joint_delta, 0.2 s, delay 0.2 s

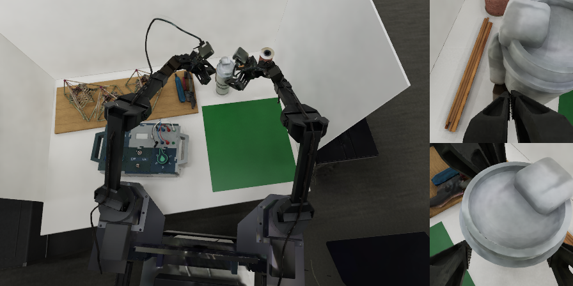R joints 8 43 -16 58 49 -94, 567 -69 137, 29 71 -65, 93 -37 1, 68. L joints -16 46 -23 -56 42 80, 586 8 134, 35 -68 -65, -89 -46 0, 0. Camera -23 -37 995, 31 2 -95, 7 -100 1

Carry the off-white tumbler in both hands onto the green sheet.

R504501500501499499476 L492494509498493498500
